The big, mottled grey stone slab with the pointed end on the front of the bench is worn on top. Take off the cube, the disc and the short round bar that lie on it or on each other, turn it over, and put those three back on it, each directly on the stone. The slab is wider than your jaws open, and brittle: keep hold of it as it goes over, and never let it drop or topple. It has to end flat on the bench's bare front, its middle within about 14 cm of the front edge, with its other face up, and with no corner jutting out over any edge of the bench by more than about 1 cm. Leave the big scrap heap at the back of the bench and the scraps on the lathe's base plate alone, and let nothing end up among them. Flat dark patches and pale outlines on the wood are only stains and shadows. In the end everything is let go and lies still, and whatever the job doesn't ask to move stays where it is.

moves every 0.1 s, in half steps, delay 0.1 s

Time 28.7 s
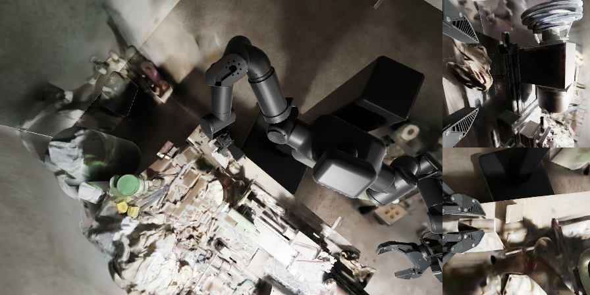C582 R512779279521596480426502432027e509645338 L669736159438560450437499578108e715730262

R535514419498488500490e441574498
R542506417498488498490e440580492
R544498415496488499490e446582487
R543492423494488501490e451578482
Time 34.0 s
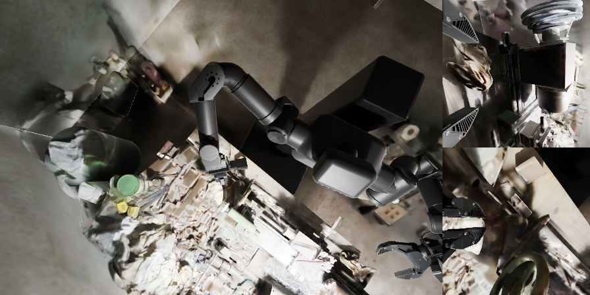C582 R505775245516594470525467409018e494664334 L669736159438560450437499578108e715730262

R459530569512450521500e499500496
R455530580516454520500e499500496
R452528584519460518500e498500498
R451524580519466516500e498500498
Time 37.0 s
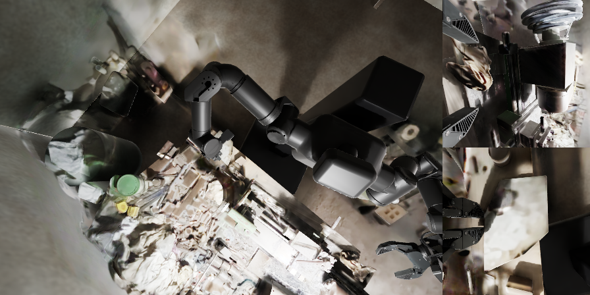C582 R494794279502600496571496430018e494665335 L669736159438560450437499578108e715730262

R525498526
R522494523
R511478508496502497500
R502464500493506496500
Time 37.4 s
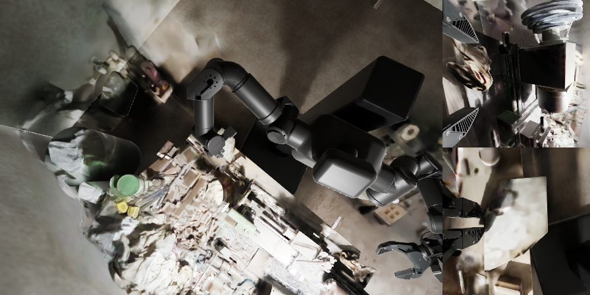C582 R497791282503600495571494430018e498659337 L669736159438560450437499578108e715730262

R503458505482514498500
R508460512471520500500
R513474525472524498506
R517484526472526498506
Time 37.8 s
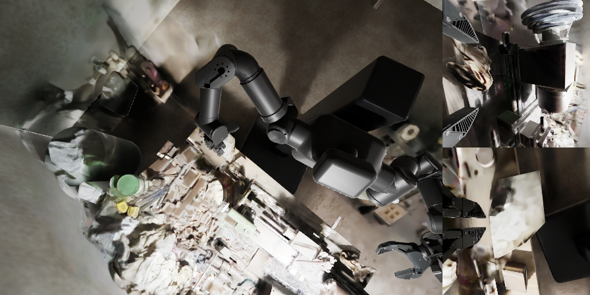C582 R498785284503597477562481424019e506652342 L669736159438560450437499578108e715730262

R512494519484516499500
R512494519484516499506
R513490515472520498500
R512496519484514497500
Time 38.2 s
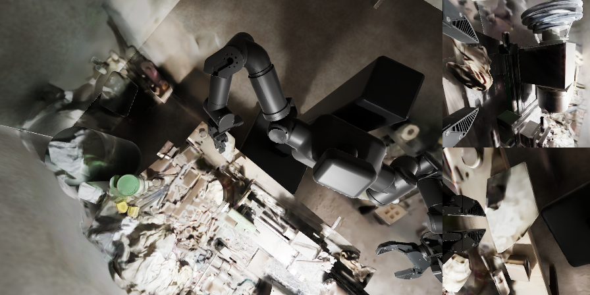C582 R501783287500592460551466421026e516648348 L669736159438560450437499578108e715730262

R513498517484516497505
R516492513472520498500
R512496519484516499500
R512496519484516499505
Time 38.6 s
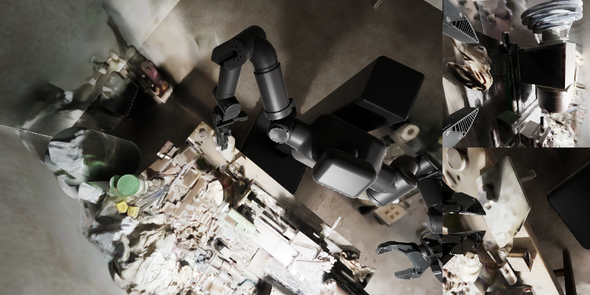C582 R503782290496586450543456421030e522648353 L669736159438560450437499578108e715730262

R513490515474520499505
R512498519484516497500
R509496518482516498506
R511490517472520498505
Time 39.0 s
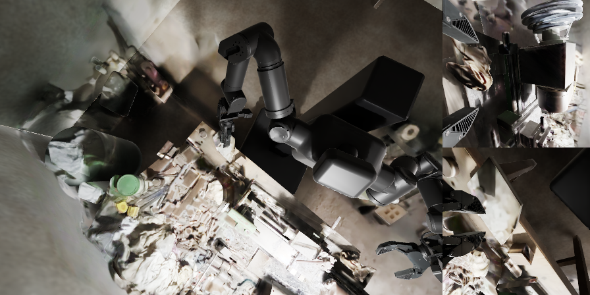C582 R506779292490575435533441426037e528650357 L669736159438560450437499578108e715730262

R510498519484516499500
R509498516486516499505
R509490514478518499500
R511494517482516498500
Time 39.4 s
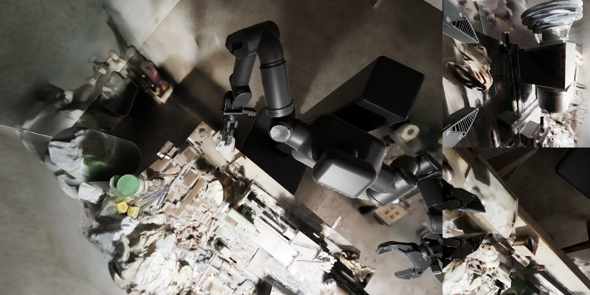C582 R508778295483567428525432431042e532653361 L669736159438560450437499578108e715730262

R509494514484514499500
R507492514482514500500
R507494516482514498500
R506496511488510500500
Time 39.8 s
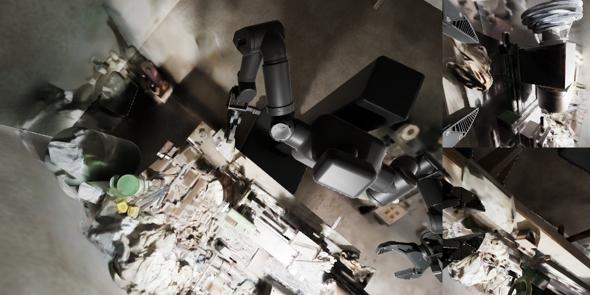C582 R510776298477557421518423439042e537657365 L669736159438560450437499578108e715730262

R509490514482516500500
R514480519472522498500
R515482526470524496500
R515480526470524498500
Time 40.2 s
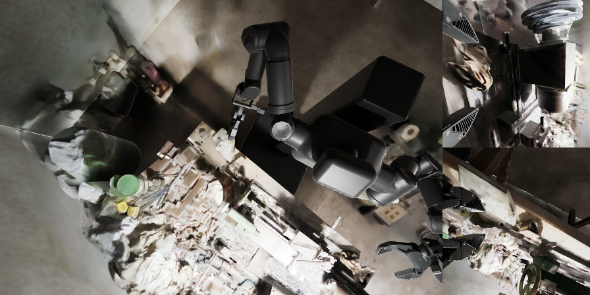C582 R513772302465541416509412454042e544662369 L669736159438560450437499578108e715730262

R509490516482514498500
R503500505496506499500
hold
hold
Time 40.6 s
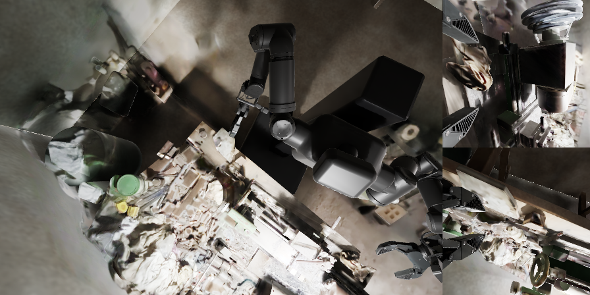C582 R513771303462537416506410457042e548665370 L669736159438560450437499578108e715730262

hold
hold
R498504508498502502500e509510504
R493512525491506504500e528532512
R493526545483514505500e553562519
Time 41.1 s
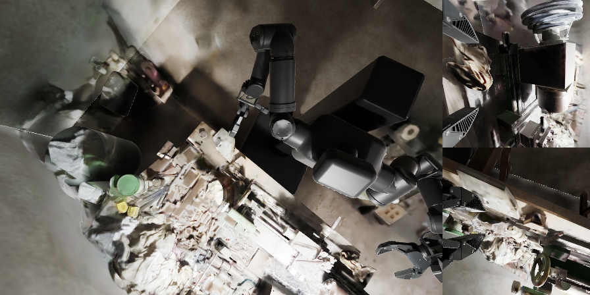C582 R513772305460534415507409460042e552669371 L669736159438560450437499578108e715730262

R497542554477522503500e571592521
R507556553469526502500e581616513
R523566537464528499500e582634501
R533572517460528496500e573638484
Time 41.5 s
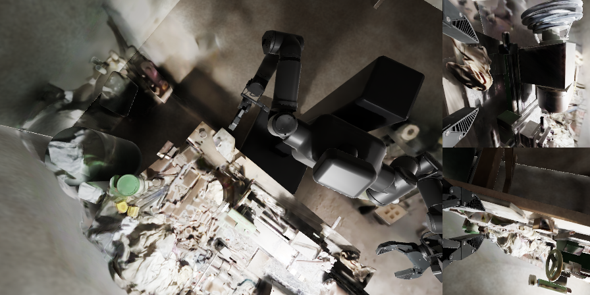C582 R516784316443513419502401483042e567691373 L669736159438560450437499578108e715730262

R540570496460524494500e559630473
R536560483469518494500e543604470
R524538483480512496500e525564479
R510514492492504498500e508526489
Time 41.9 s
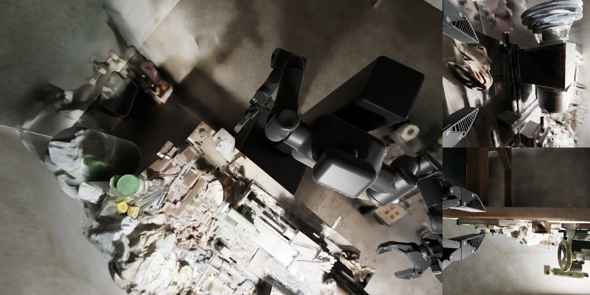C582 R523793314435501424497400501042e575708370 L669736159438560450437499578108e715730262

hold
hold
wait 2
R491500492
R485500485
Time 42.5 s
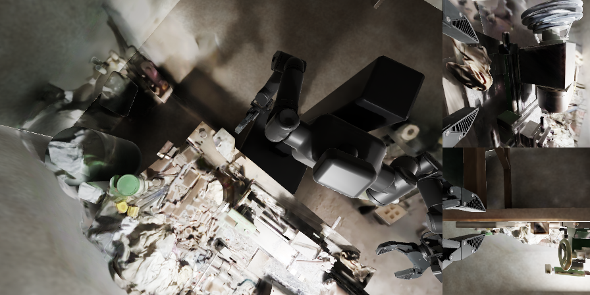C582 R522794313435501424497400502042e575710369 L669736159438560450437499578108e715730262

R480500479
R480500478e468502508
R481498476e463500509
R485500472
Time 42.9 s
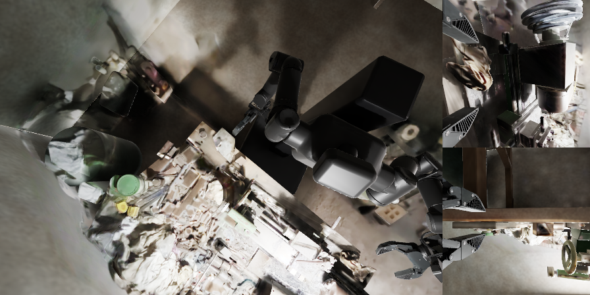C582 R518794310435500424497400502042e572711369 L669736159438560450437499578108e715730262

R484500476
R482500478
R480498478e475504503
R480498478e471504504
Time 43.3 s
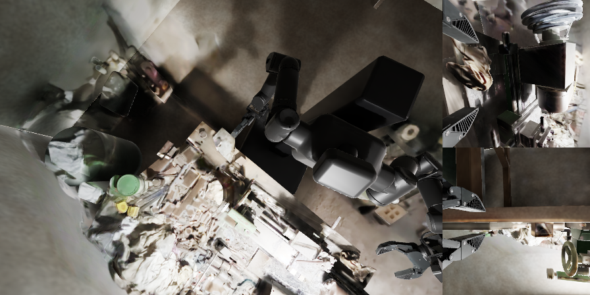C582 R515794306434500425497400502042e569712370 L669736159438560450437499578108e715730262

R488500477
R490500481
R492500490500500500460
R497500495500500500460
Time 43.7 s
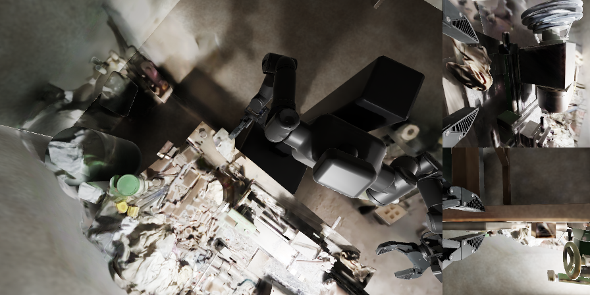C582 R513794303435500424497400502032e567712370 L669736159438560450437499578108e715730262

R498500498500500500468
R498500498500500500486
R498500498500500500485
R498500498500500500485
R498492500
R498486500
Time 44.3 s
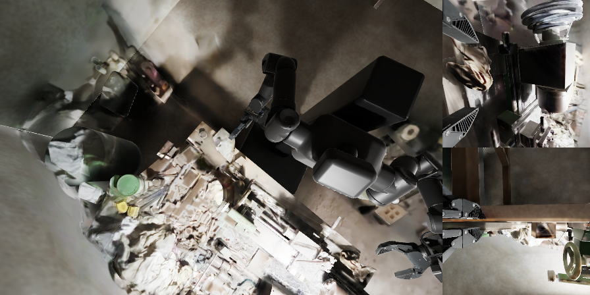C582 R513794303435501424496400502015e566711370 L669736159438560450437499578108e715730262

R498480500
R498474500e484480507
R498466502495500485490e472454515
R504460501492498468490
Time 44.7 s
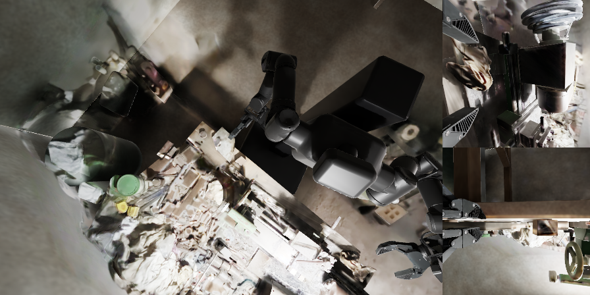C582 R512791303434505425491400502015e564705372 L669736159438560450437499578108e715730262

R507458504493500464490
R503456505495502466490
R504458503495502464490
R504458503493504464490
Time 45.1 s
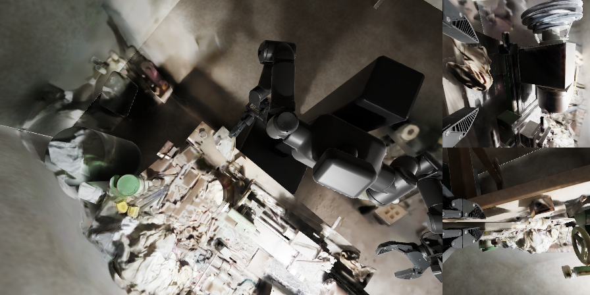C582 R513784304436523426460409506015e558690374 L669736159438560450437499578108e715730262

R504470501496502481490
R502484498
R498492498
R496492497
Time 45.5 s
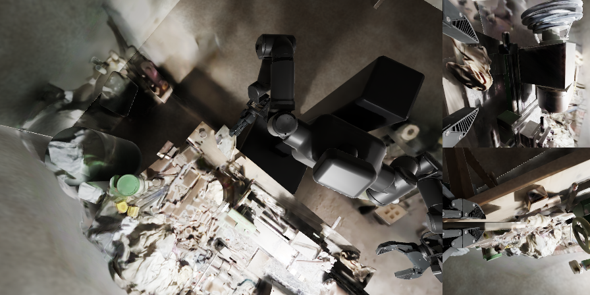C582 R514782305438526426455411506015e555684375 L669736159438560450437499578108e715730262

R496492497
R496492497
R498492498
R498494498
hold
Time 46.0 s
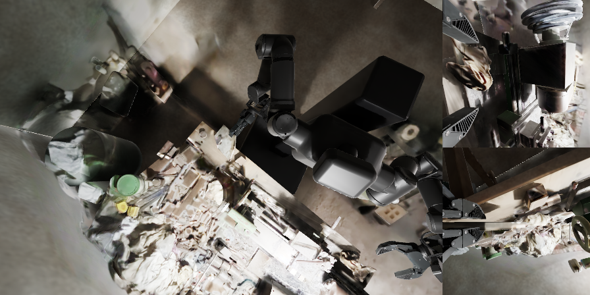C582 R513781304437525426455411507015e555683374 L669736159438560450437499578108e715730262

hold
R502488500497504485490
R504478503496508469490
R505476505496508462490
R507476507496508462490
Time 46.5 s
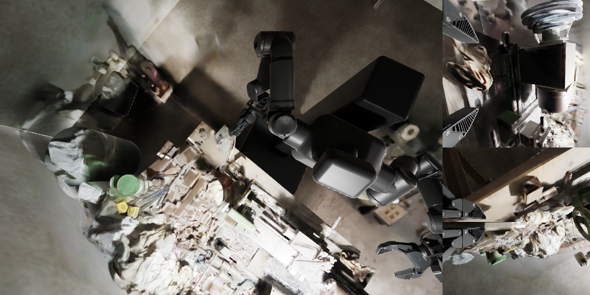C582 R513777305439534429440421514015e551676373 L669736159438560450437499578108e715730262

R507480506498510463490
R509482506498510463490
R509482506495512464490
R507484506495514466490
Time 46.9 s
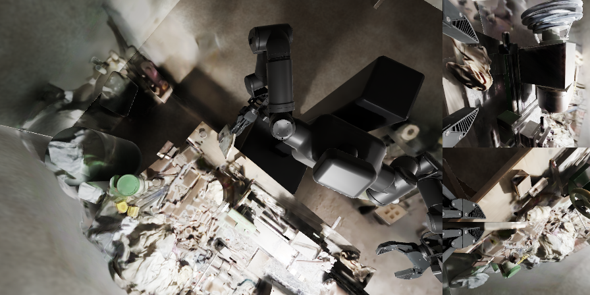C582 R514773306443548433422442524015e544663369 L669736159438560450437499578108e715730262

R507488504493516466490
R509488504493516466490
R509490504493516466490
R507492504491518465490
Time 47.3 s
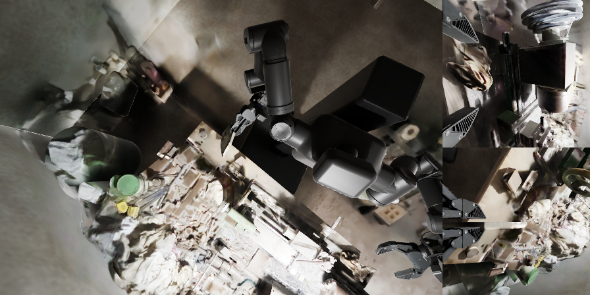C582 R514771307447557437415462537015e538658366 L669736159438560450437499578108e715730262

R508494502490518467490
R510496500488518469490
R510496500486520470490
R510498500485522472490
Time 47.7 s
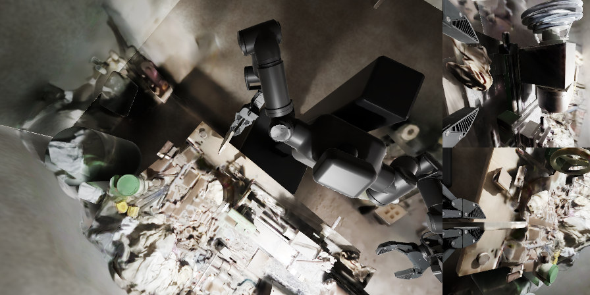C582 R515770307450562440417484553015e532655362 L669736159438560450437499578108e715730262

R510500500485522472490
R511500498483522472490
R509500498481522474490
R509500498478522477490
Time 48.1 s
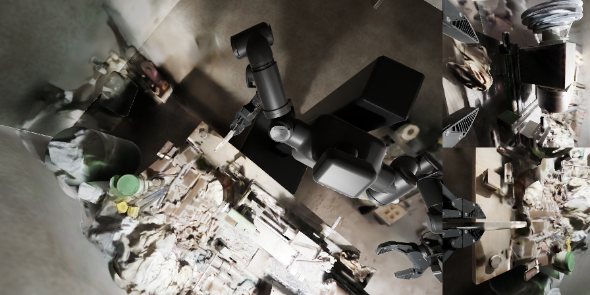C582 R515770308451565442429509570015e526659361 L669736159438560450437499578108e715730262

R509502498476522479490
R507502495476522479490
R506502491473522480490
R506502491471520482490
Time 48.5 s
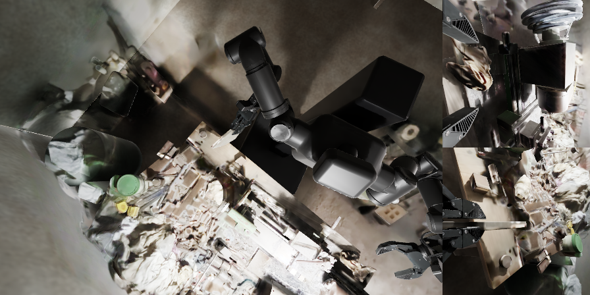C582 R515770308449562441444528578015e522665362 L669736159438560450437499578108e715730262

R506504491471520484490
R506506489469518483490e505546515
R504508489466518485490e509546516
R502504488466518487490
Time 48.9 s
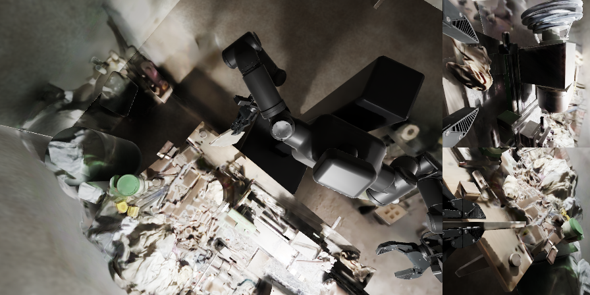C582 R515773308446556437461550578015e521676364 L669736159438560450437499578108e715730262

R501506484464516488490
R504506480464514488490e508542510
R504508478461514490490e531518517
R500504482461514492490
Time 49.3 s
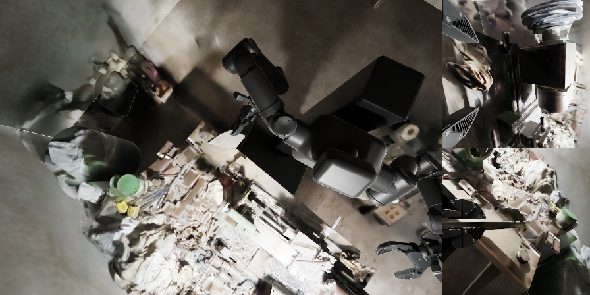C582 R515776307443547432477570567015e523684366 L669736159438560450437499578108e715730262

R493506482461512492490
R491508482460512494490e566504526
R491510484460512496490e570514525
R490512490460510496490
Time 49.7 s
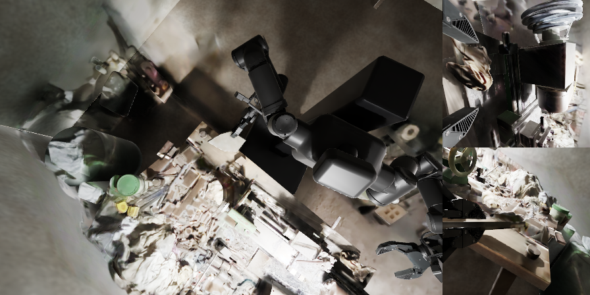C582 R515781305438532428492589546015e534687371 L669736159438560450437499578108e715730262

R492512488462506496490
R492510488464506499490
R494506491473504501490
R496504491476502499490
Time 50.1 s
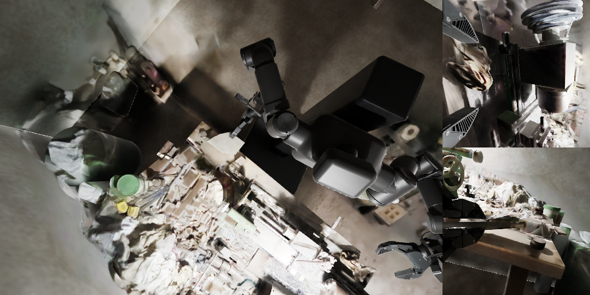C582 R514785304436521426498596529015e540693373 L669736159438560450437499578108e715730262

R498504491474502499490
R498506491476502499490
R497502493480500500490
R499502494482500500490
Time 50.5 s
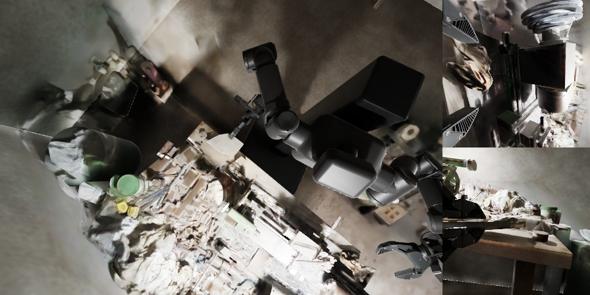C582 R513788303435512425502599514015e542699372 L669736159438560450437499578108e715730262

R499502496482500500490e518524500
R501500494482500500490e518524500
R498498498483502503490
R497498495484502501490
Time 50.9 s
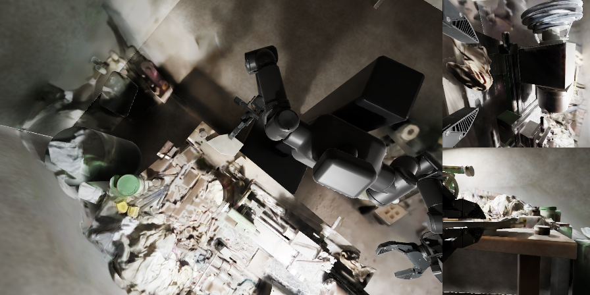C582 R513791303435506424504600504015e544703372 L669736159438560450437499578108e715730262

R499498496485500501490
R501494496489500502490
R502494498493500503490
R502494500493500503490
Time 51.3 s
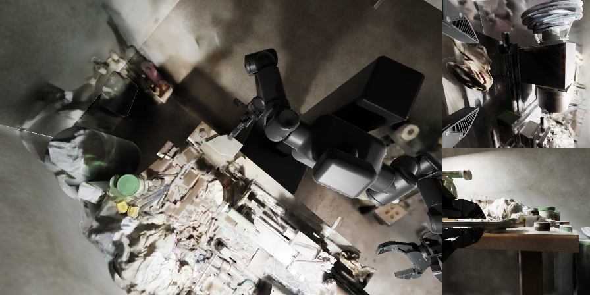C582 R513792302435504424505600501015e544706372 L669736159438560450437499578108e715730262

R502494498495500503490
R502494498
R502496498
R502496498
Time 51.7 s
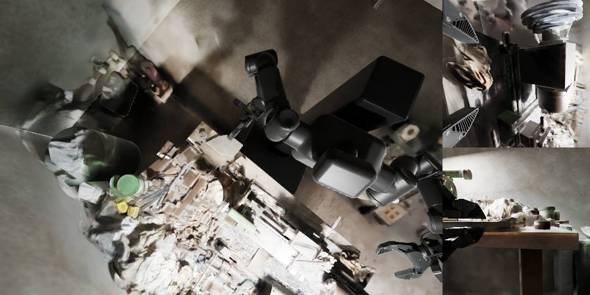C582 R513793303435504424505600501015e545707371 L669736159438560450437499578108e715730262

R502494498
R502494498
R502496498
R502498498
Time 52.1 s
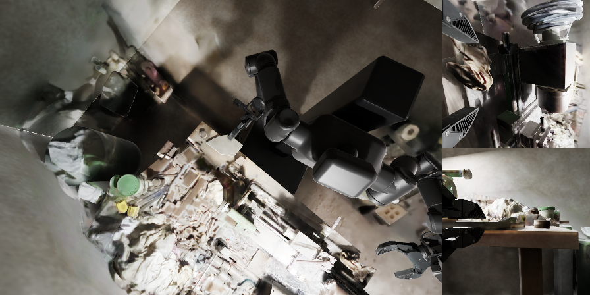C582 R513793302435503424504600500015e545707371 L669736159438560450437499578108e715730262

R502498498
R502500498
R504502499
R504502499
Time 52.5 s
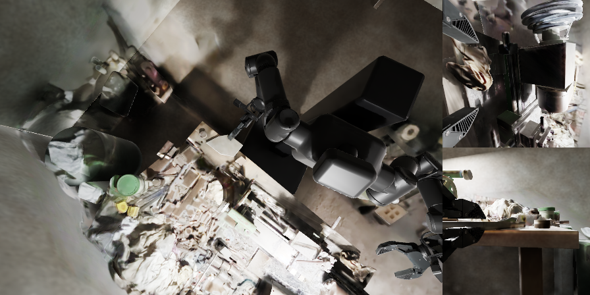C582 R513794302434502425504600499015e545708371 L669736159438560450437499578108e715730262

R502502498
hold
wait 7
R504500499498500500515
R504500501498500500515
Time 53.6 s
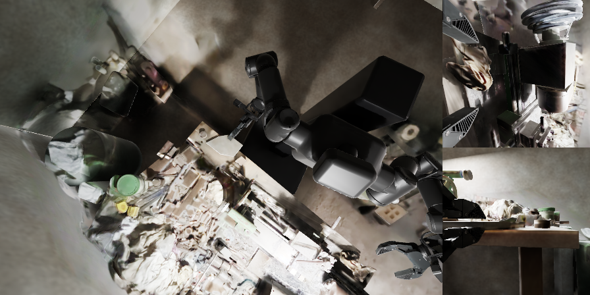C582 R513794302434502424503600499016e545709371 L669736159438560450437499578108e715730262

R504500501498500500513
R504500503498500500505
hold
hold
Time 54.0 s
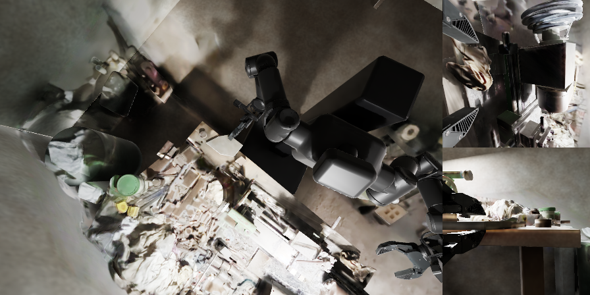C582 R513794302435501424504600498029e545709371 L669736159438560450437499578108e715730262

hold
hold
R508500510500498500513
R517500518500498500513
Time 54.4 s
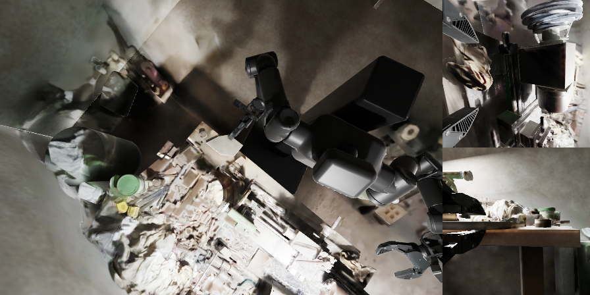C582 R513794303435500424503600498032e546709371 L669736159438560450437499578108e715730262

R514502513500498500510
R515500515500500500517
R519500518500498500514
R515502515502498500510
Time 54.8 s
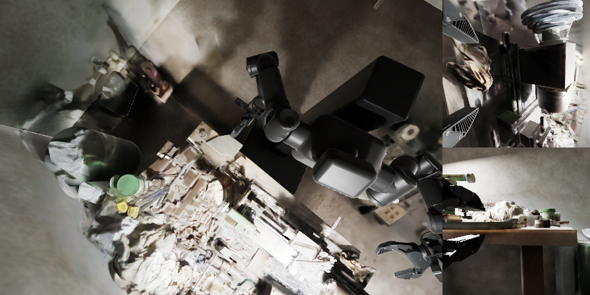C582 R517794306436500424503600497051e547709371 L669736159438560450437499578108e715730262

R512506513502500500512
R514508513500500500510
R509518508500498500507
R502526500e523520497
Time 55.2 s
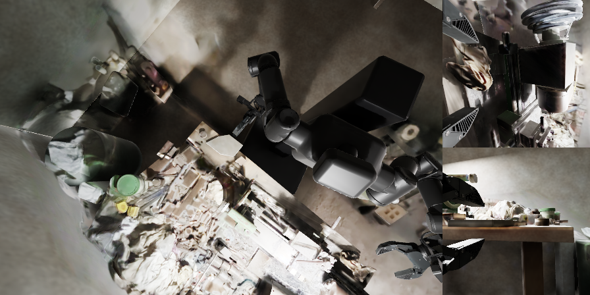C582 R519796308436501423503600498063e549710371 L669736159438560450437499578108e715730262

R501516496e523514499
R496518499
R496526497
R498518498
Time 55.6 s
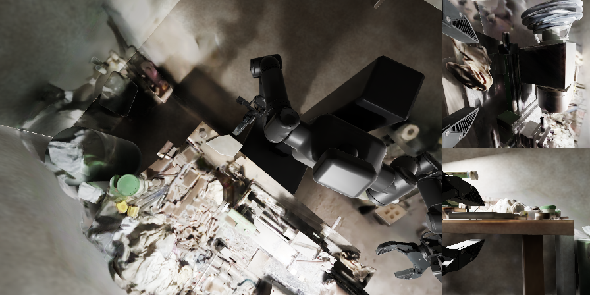C582 R519800308436500423503600498063e551713370 L669736159438560450437499578108e715730262

R494510491
R489508485
R484506480
R480502478
